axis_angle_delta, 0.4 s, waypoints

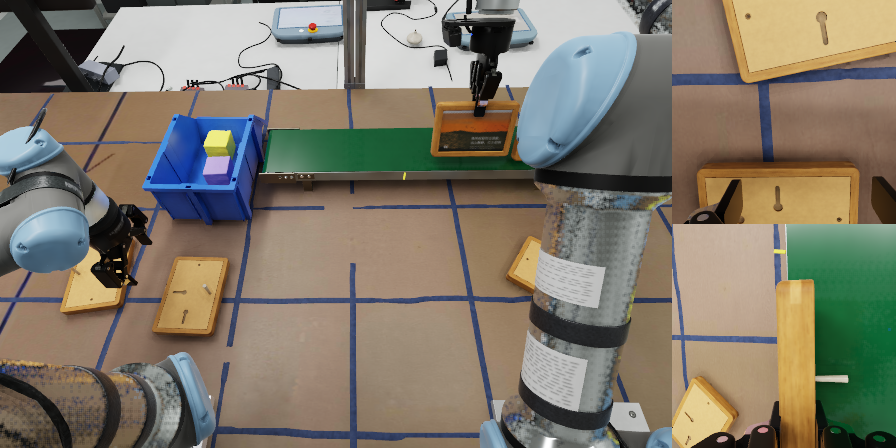R 666 -276 203, -38 0 -93, 93 -2 -38, 22. L 348 413 100, 0 0 -100, 100 -3 0, 87. Camera 3 -7 746, 56 4 -83, 2 -100 -4

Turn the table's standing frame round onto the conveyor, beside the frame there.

right position: 0.4 -0.2 -0.1; rotation: 0.23 0.27 0.94 0.8; gripper: 0.0
left position: 0.0 0.0 0.0
